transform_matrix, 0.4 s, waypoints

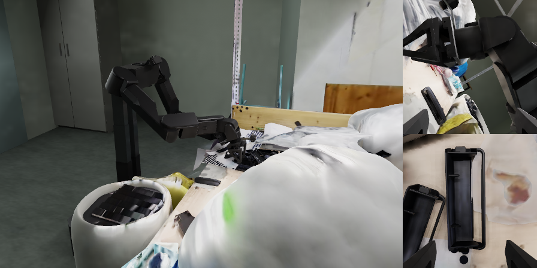R 613 -129 73, 34 -1 -94, -3 -100 0, 57. L 483 11 130, 45 -86 25, -49 0 87, 72. Camera 984 -1733 795, -32 88 -34, 94 34 0
right matrix: 0.940 -0.032 0.341 0.613 -0.029 -0.999 -0.013 -0.129 0.341 0.002 -0.940 0.073; gripper: 0.057
left matrix: 0.750 -0.489 0.446 0.483 0.509 -0.003 -0.861 0.011 0.422 0.872 0.247 0.130; gripper: 0.072

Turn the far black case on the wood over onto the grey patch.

right matrix: 0.940 -0.025 0.341 0.614 -0.025 -1.000 -0.004 -0.125 0.341 -0.005 -0.940 0.017; gripper: 0.058
left matrix: 0.750 -0.488 0.446 0.483 0.509 -0.004 -0.861 0.011 0.422 0.873 0.246 0.130
